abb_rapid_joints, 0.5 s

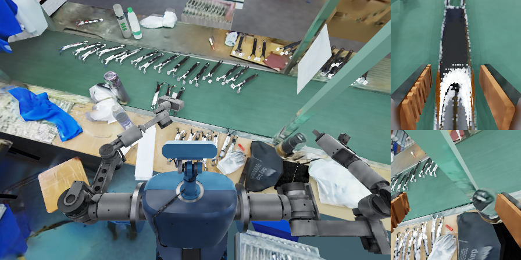R joints 112 -3 -114 102 119 57, 239 -491 412, 79 0 -62, -34 -84 -42, 68. L joints -14 94 -43 -50 43 -43, 651 100 22, 66 -24 -71, -34 -94 0, 36. Camera -26 -15 1078, 40 0 -92, 0 -100 0
T_ROB_R: MoveAbsJ [112.3,-3.0,-113.8,101.9,119.5,56.5], vmax, fine, tool0;
T_ROB_R: g_MoveTo 68.0;
T_ROB_L: MoveAbsJ [-14.5,94.1,-42.5,-50.5,42.6,-42.9], vmax, fine, tool0;
T_ROB_L: g_MoveTo 35.8;

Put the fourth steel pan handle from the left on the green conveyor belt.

T_ROB_L: MoveAbsJ [-18.0,90.8,-49.0,-52.1,46.4,-44.2], vmax, fine, tool0;
T_ROB_L: g_MoveTo 44.4;
